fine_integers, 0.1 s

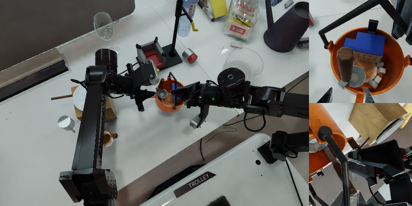R 314 -66 205, 67 58 -46, -24 76 61, 6. L 379 -16 163, -18 -76 -62, -97 23 -1, 32. Camera 117 126 771, 32 -18 -93, -48 -87 1
31438,-6643,20525,476,21782,8897,598,37860,-1553,16342,14488,-18477,7094,3165

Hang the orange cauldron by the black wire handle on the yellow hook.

32050,-7053,21309,788,21436,8752,0,38335,-933,15943,14901,-18671,6954,3212
